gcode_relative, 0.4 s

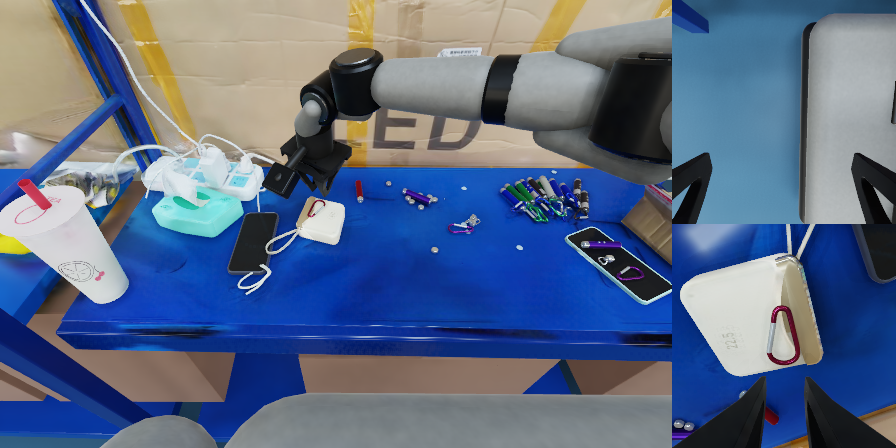R 536 98 74, 11 -2 -99, 55 84 4, 24. L 73 287 -375, 28 -1 -96, 0 -100 1, 89. Base. Camera 65 59 459, 70 2 -71, 1 -100 -1

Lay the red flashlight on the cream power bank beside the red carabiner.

T1 G91 G1 X51.8 Y-68.3 Z2.5 A-3.6 B-2.6 C23.1 S24.1
T2 G91 G1 X0.0 Y0.0 Z0.0 A0.0 B0.0 C0.0 S89.1
